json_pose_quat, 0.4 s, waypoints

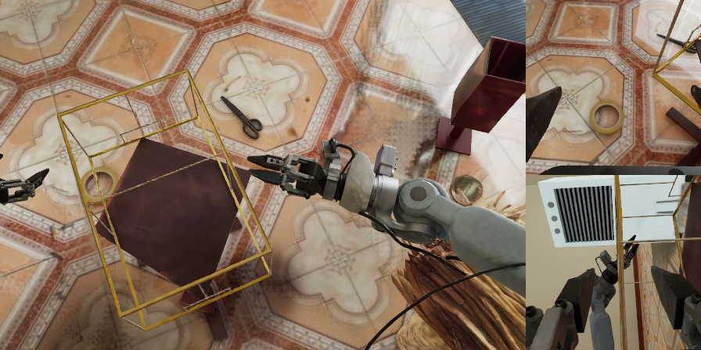R 466 3 454, 33 94 0, 0 0 -100, 50. L 543 439 386, 75 -34 -57, -39 -92 3, 101. Camera 103 17 1198, 42 -3 -91, -8 -100 0
{"right": {"position": [0.466, 0.003, 0.454], "rotation": [0.696, -0.698, 0.119, -0.119], "gripper": 0.050}, "left": {"position": [0.543, 0.439, 0.386], "rotation": [0.106, 0.869, -0.169, 0.453], "gripper": 0.101}}

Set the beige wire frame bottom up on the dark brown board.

{"right": {"position": [0.464, -0.003, 0.455], "rotation": [0.697, -0.697, 0.119, -0.119]}}
